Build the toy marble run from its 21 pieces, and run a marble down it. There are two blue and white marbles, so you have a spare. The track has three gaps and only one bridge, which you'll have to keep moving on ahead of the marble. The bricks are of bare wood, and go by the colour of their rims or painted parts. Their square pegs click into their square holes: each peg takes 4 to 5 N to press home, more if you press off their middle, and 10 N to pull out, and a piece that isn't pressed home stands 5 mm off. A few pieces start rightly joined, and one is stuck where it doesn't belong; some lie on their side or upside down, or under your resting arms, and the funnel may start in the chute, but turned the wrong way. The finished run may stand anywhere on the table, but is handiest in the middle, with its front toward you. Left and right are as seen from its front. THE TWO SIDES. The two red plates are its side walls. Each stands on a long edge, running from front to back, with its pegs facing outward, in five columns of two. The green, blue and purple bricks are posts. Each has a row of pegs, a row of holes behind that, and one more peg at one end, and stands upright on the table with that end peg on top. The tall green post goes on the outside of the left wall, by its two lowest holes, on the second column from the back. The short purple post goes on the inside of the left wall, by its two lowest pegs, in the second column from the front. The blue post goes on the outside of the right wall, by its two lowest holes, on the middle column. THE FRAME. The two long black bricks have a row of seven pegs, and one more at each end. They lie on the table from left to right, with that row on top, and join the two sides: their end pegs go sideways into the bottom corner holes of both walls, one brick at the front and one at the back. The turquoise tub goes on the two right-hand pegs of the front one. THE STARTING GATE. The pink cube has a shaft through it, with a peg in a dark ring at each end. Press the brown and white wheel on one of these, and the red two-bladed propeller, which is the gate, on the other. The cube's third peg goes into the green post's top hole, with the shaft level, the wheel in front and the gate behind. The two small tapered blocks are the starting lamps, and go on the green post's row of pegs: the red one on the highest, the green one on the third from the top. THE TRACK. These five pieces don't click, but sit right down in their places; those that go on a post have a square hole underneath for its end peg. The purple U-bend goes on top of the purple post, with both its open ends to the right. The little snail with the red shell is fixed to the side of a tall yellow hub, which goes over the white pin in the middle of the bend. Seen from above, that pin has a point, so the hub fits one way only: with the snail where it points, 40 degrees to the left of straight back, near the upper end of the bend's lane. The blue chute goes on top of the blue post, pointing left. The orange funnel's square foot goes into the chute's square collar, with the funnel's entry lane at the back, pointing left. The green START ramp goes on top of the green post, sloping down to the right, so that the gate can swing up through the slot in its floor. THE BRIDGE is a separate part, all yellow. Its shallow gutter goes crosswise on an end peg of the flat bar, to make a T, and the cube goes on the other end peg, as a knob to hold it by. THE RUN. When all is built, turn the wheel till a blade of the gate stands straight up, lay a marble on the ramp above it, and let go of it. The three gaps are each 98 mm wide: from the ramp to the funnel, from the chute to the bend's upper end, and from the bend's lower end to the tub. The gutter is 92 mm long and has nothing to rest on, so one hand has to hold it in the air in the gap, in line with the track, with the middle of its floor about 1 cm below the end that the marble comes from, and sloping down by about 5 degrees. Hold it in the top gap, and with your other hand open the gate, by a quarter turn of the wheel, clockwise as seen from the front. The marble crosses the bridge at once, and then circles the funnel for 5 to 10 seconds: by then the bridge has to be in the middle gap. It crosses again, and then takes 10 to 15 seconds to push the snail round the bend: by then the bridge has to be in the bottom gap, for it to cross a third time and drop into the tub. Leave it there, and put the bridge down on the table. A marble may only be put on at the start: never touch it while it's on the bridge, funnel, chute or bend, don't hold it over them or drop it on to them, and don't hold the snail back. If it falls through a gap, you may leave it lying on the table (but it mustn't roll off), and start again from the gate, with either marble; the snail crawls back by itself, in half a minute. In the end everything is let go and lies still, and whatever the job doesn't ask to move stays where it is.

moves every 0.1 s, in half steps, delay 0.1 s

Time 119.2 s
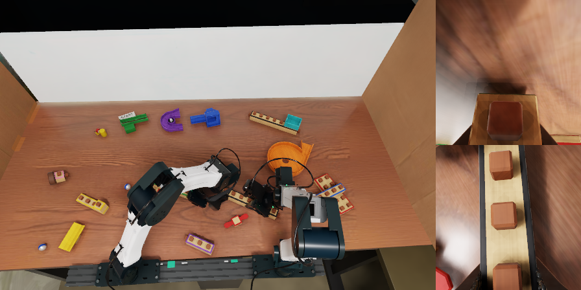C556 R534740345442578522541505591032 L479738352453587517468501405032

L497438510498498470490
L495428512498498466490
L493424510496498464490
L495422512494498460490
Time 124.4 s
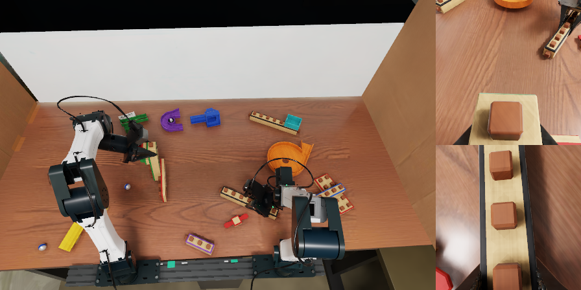C556 R534740345442578522541505591032 L450694374584553515517500401032

L498494504507500480490
L498494504507498482490
L496494506507498482490
L496494502507500482490
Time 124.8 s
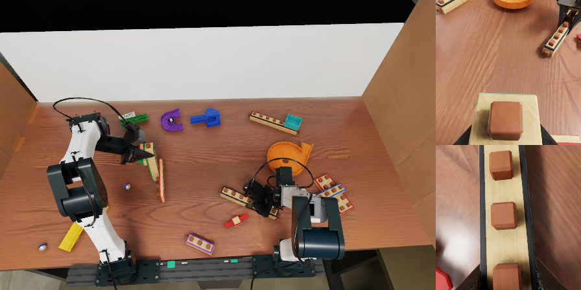C556 R534740345442578522541505591032 L447694373584551515517501401032

L498494502507500482490
L502494508507500482490
L505494510507498484490
L507494512507498484490
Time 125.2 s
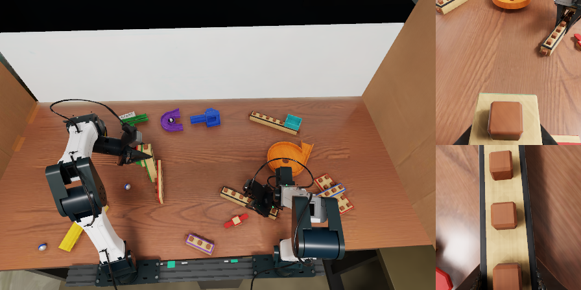C556 R534740345442578522541505591032 L446694372585550515517501401032

L509494513505498484490
L509494513505498484490
L509494513505498484490
L509494513505498484490
L509494513505498484490
L507494510505498486490
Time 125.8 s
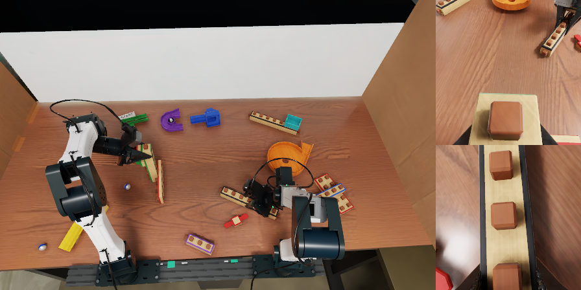C556 R534740345442578522541505591032 L446694372586549515517500401032

L506492508505498490490
L504492504504498492490
L504494504504500494490
L504494504504500494490
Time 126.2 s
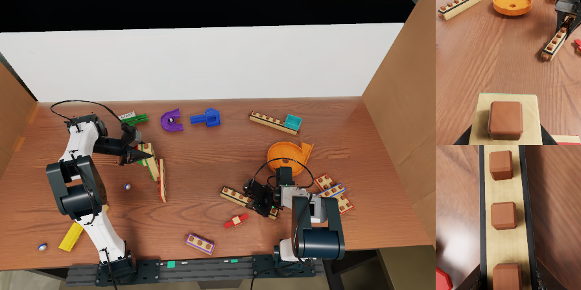C556 R534740345442578522541505591032 L447694373587547515517501401032

L504494504504498494490
L504494504502498494490
L504492502
L504494502
L504494502
L504494502
L504494502
L504494502
L502496502502500498527
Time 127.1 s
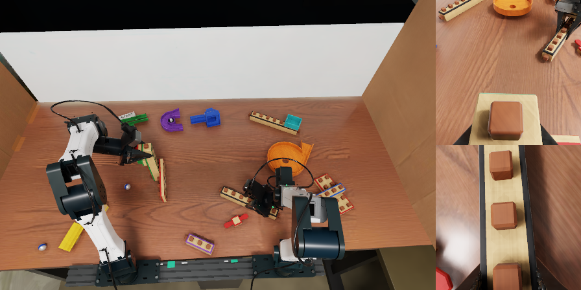C556 R534740345442578522541505591032 L447694373587546515517501401032

L498502498498500500527
L498494498504502504522
L496488498507504510500
L496476496513504515500
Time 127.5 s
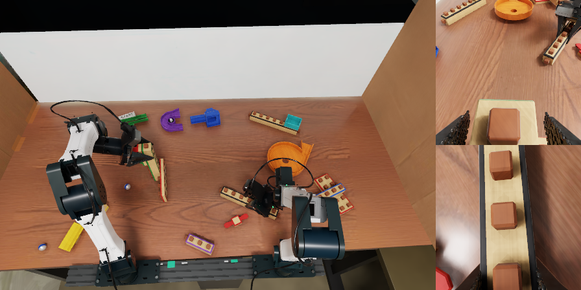C556 R534740345442578522541505591032 L447693373588544516517502402058

L496462496519506519500
L494440492528508528500
L495424490536510534500
L497414482540512538500
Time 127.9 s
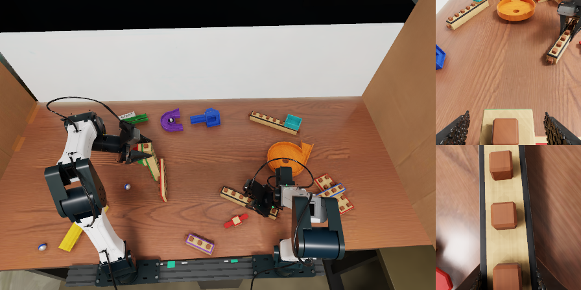C556 R534740345442578522541505591032 L447688374586547519516511402058

L497412478540510540500
L499412474540510542500
L502412470540510544500
L508444466525502546500
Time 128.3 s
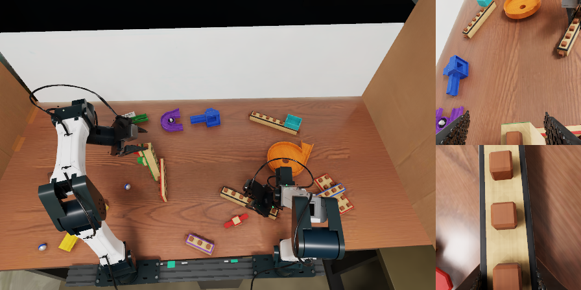C556 R534740345442578522541505591032 L446673371580554527509533406058

L512478465509494545500
L514512469491480544500
L512540471478466539500
L505550474472454536495
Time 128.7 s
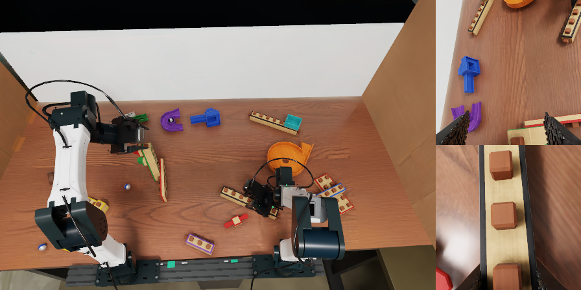C556 R534740345442578522541505591032 L451667367569564534502544410058

L497548476474446533495
L491540479480438529500
L487536481485434525500
L485536485487432519500
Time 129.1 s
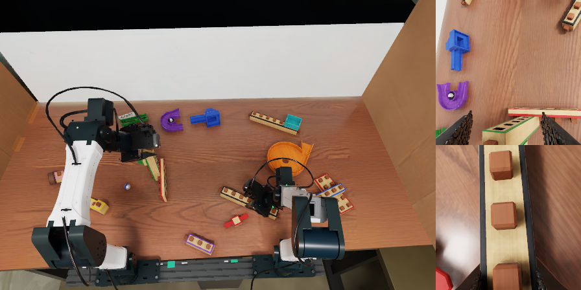C556 R534740345442578522541505591032 L455673364554574540515538409053

L483540489487430513500
L480540491489430509500
L478536493494430506500
L478532493498430502500
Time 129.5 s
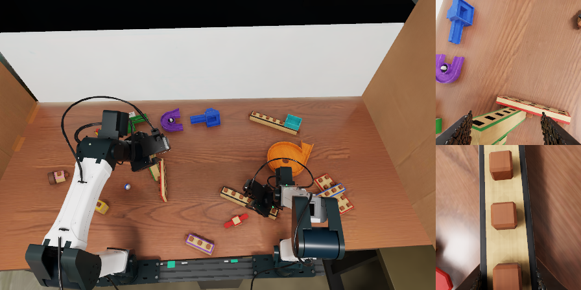C556 R534740345442578522541505591032 L457678362540578548537535414053

L476530493500430500500
L476528493502430496500
L476528493504430494500
L474524493509430490500
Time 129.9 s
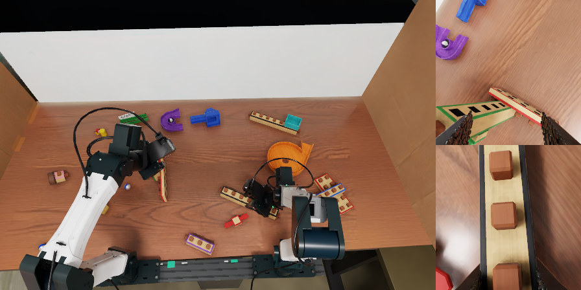C556 R534740345442578522541505591032 L458684360529577557559532426053

L472522492511430489500
L472518494513432485500
L470518494513434485500
L470516492515436481500
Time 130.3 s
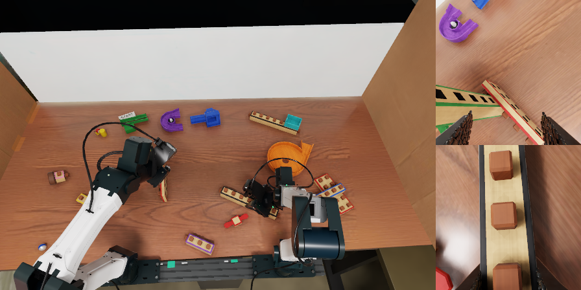C556 R534740345442578522541505591032 L459688358521573566579528445053

L470514492517436479500
L471532486511436481500
L469552480503436480500
L465568476499436482500
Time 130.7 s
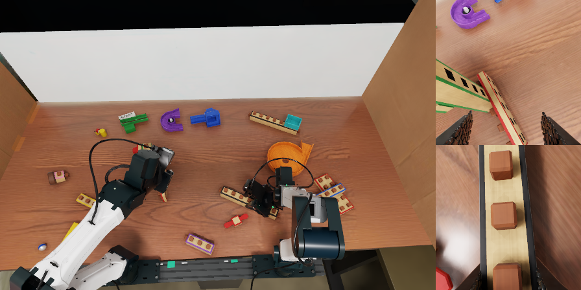C556 R534740345442578522541505591032 L460694355513569572592519465053

L463568474501436482500
L465542484505448486500
L463540482509448486500
L465538482511450489500
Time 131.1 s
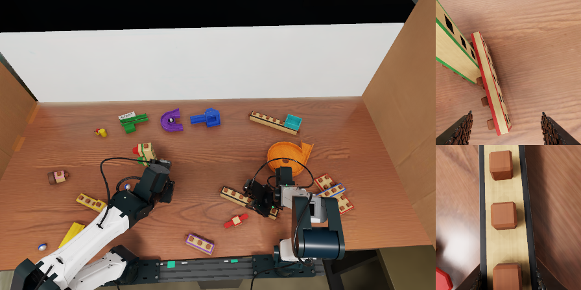C556 R534740345442578522541505591032 L458707350505572569599508485053

L465540480508452492500
L465530488510456493500
L466522494514460495500
L466520494514464499500
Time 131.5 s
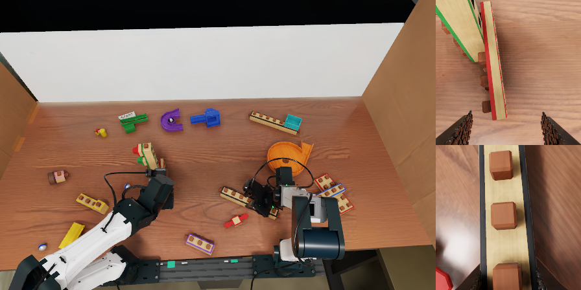C556 R534740345442578522541505591032 L457715346499573568600500501053

L468514496512468501500
L470504500512474503500
L473500508514480505500
L475500515512484507500
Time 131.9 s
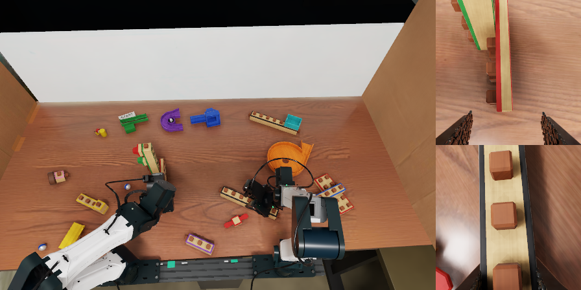C556 R534740345442578522541505591032 L455719344495573568599496511053

L475502517510486509500
L473506516509488511500
L471506516509488511500
L471506512507490512500
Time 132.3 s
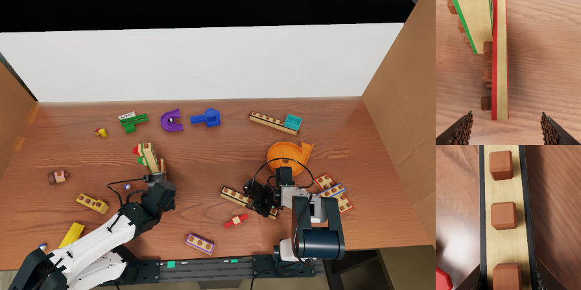C556 R534740345442578522541505591032 L456720346495572570599495512053

L473500508505490512500
L476498507505492512500
L476496507507492510500
L478494507507492510500
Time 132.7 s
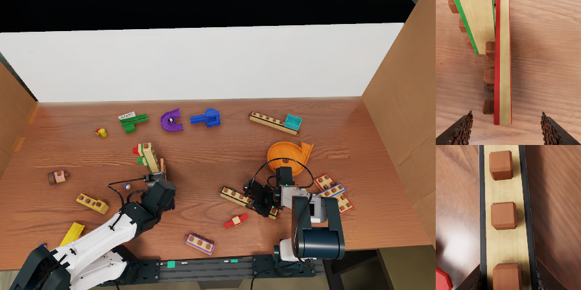C556 R534740345442578522541505591032 L455721347494572569599495513053

L478494505507492510500
L478494505507492510500
L478494505507492510500
L478494505507492510500
L478494505505492510500
L478494505508492508500
L478494505508490508500
L478494505506490508500
L480492505508490508500
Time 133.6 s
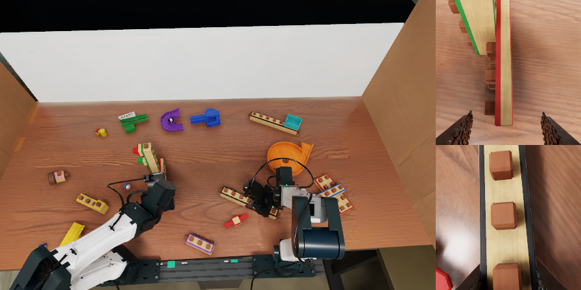C556 R534740345442578522541505591032 L455721347494572569599496512053

L480492505508492508500
L477496511508490508500
L477502517508490508500
L476514527505490510500
L474524531503492510500
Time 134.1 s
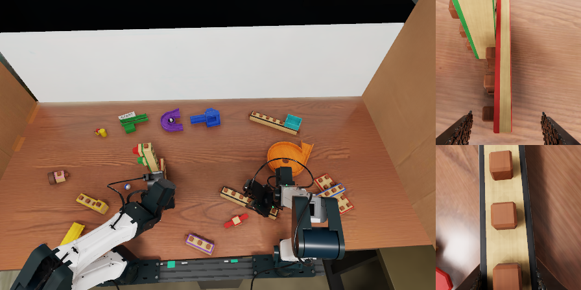C556 R534740345442578522541505591032 L455722349494570571599495514053

L474532535501494510500
L476536537501496510500
L478534531499496510500
L481532525497496510500
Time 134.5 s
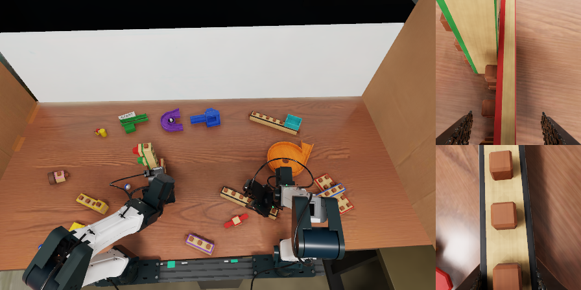C556 R534740345442578522541505591032 L453727356492569572599495516053

L483522519500496508500
L483516517500496508500
L485508511502496508500
L486504507502496508500
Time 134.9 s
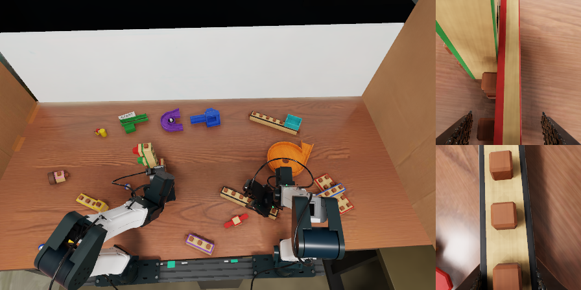C556 R534740345442578522541505591032 L452731359491570570599497516053

L488496507504496506500
L486496505504496506500
L486494505504494506500
L486496503504494506500
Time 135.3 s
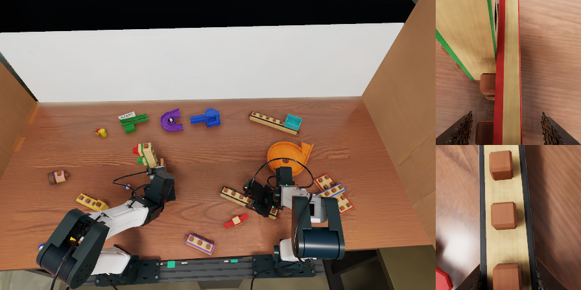C556 R534740345442578522541505591032 L452732359492571570599497515053

L486496503504494506500
L486496503504494506500
L486496503504494506500
L486496503504494506500
L486496503504494506500
L486496503504494506500
L486498501502494506500
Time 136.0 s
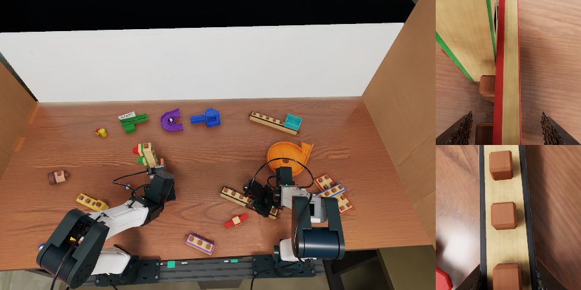C556 R534740345442578522541505591032 L452731360491570571599497515053

L488500501502496504500
L490500499
L492500500
L494500500
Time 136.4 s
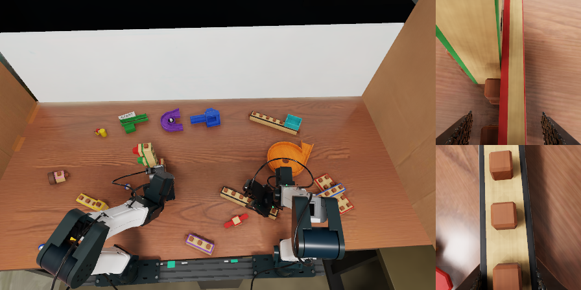C556 R534740345442578522541505591032 L452731360490569571599498516053

L494500500
L494500500
L494500500
L494500500
L494500500
L494500500
L496500500
hold
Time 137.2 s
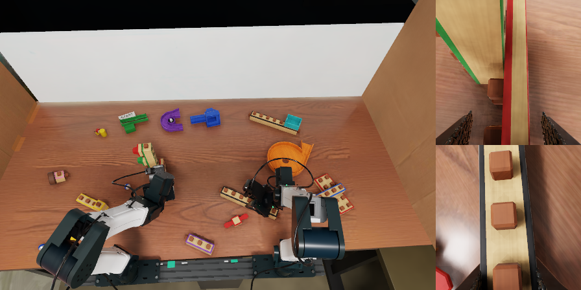C556 R534740345442578522541505591032 L451731360489569571599498517053

hold
L498500500500500502460
L498498500500500500460
L500500500500500500469
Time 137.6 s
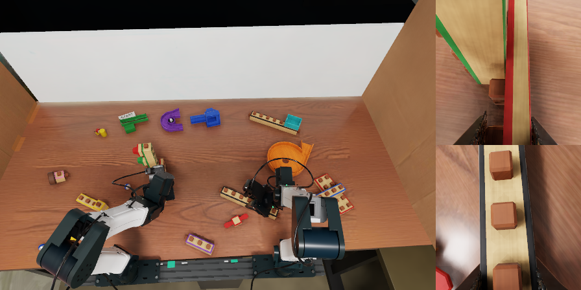C556 R534740345442578522541505591032 L451731360489569571599499517029

L500500500500500500474
L500500500500500500474
L500500500500500500474
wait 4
R500490500
R500482500
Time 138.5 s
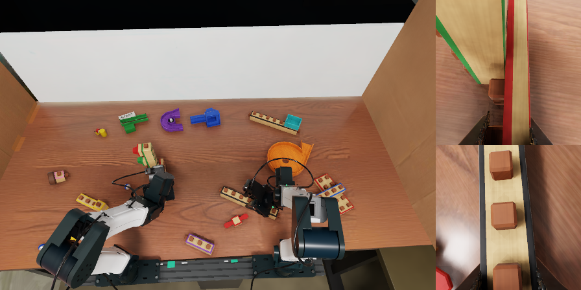C556 R534740345442578522541505591032 L451731360489569571599499517027

R498470506500498500490
R493460516504494500490
R476454537508480500490
R459448554514468503490
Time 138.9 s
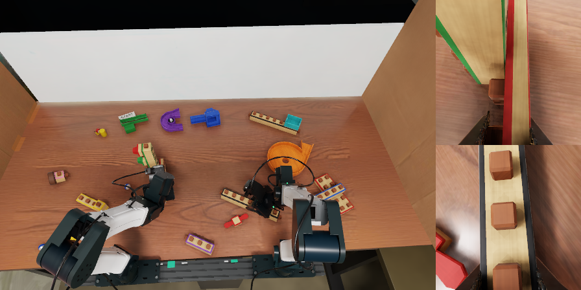C556 R534738342443581516541511591032 L451731360489569571599499517027

R440454567518456507490
R430462566516450509490
R420472560513446511490
R417476557515446513490
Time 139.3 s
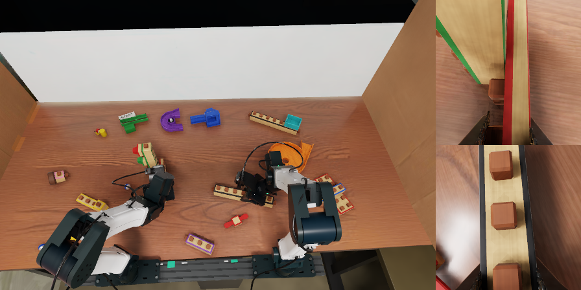C556 R527735350443582505521509597032 L451731360489569571599499517027

R410478559515450515490
R408480559513452517490
R419480549511462517490
R425478556511472519490
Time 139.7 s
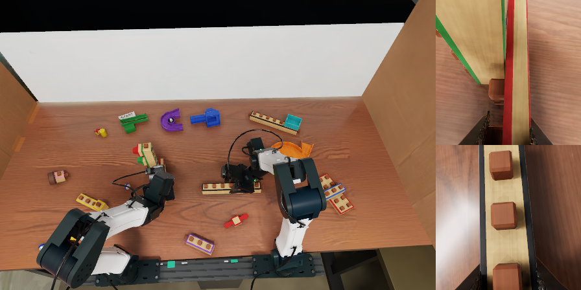C556 R516736358444583492496507600032 L451731360489569571599499517027

R426474564509480519490
R422474574507482518490
R422476576505488518490
R421478578503492518490
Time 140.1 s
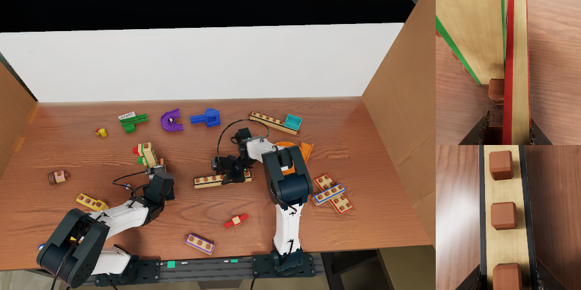C556 R508736368445583489486504599032 L451731360489569571599499517027

R426478574503494518490
R424480572501496516490
R424482566499498516490
R429484556499500516490
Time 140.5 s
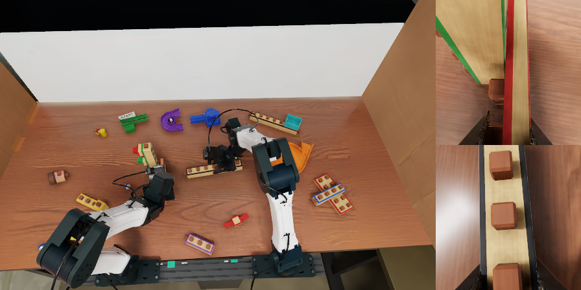C556 R499737380445582488483503598032 L451731360489569571599499517027

R434486540499500516490
R438488527497500516490
R443488521497500516490
R447490515497500514490
